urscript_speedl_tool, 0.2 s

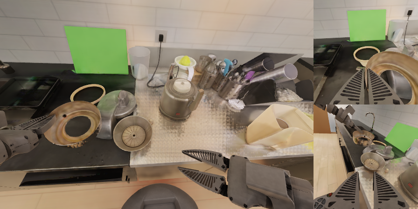R 115 373 93, -75 53 40, 36 -18 92, 40. L -382 405 247, -5 52 85, 100 4 3, 8. Camera 563, 6 76 64, 100 -7 0

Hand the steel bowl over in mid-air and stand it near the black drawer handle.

speedl(in_tool([0.004, 0.001, 0.000, 0.01, 0.01, 0.01]), a=5) # right
rq_move(165) # right
speedl(in_tool([-0.039, -0.142, 0.031, 0.13, -0.02, -0.11]), a=5) # left
rq_move(255) # left
